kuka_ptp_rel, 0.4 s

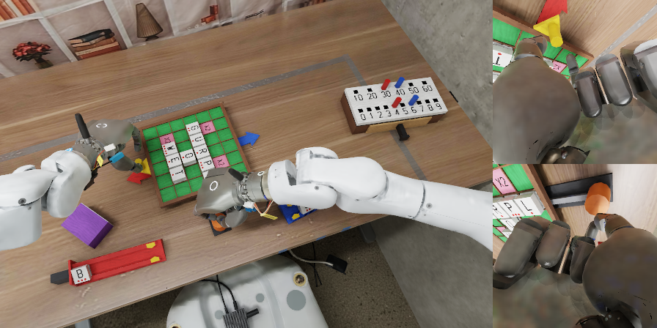R joints -36 -56 -48 -125 -38 5 37, 393 0 72, 0 1 -100, -77 -63 0, 0, tips -52 -159 224, -53 -163 223, -30 -138 133, -6 -138 135, 8 -150 123. L joints -47 42 142 -103 -17 18 15, 594 126 86, 0 0 -100, 100 -10 0, 34, tips -65 144 221, -67 190 222, -35 150 122, -17 156 123, 5 158 114. Camera 173 11 783, 41 -15 -90, -35 -94 0

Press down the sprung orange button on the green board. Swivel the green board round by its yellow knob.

R: PTP_REL {A1 -0.83, A2 0.29, A3 0.72, A4 0.19, A5 -0.41, A6 0.43, A7 0.03}
L: GRIP(33.6)
